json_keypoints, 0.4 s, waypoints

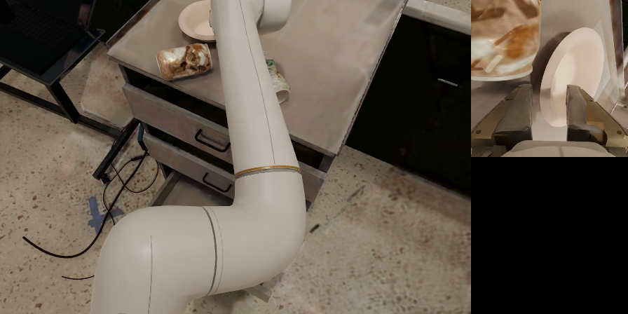R 831 95 803, 43 52 -74, 48 57 67, 37. Camera 279 -222 1330, 45 23 -86, 45 -89 0
{"arm": {"points": [779.6, 32.6, 892.2, 817.1, 78.4, 784.0, 844.2, 110.9, 822.1]}}

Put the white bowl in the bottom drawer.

{"arm": {"points": [780.7, 33.8, 889.6, 819.7, 81.0, 783.1, 844.5, 110.6, 818.1]}}
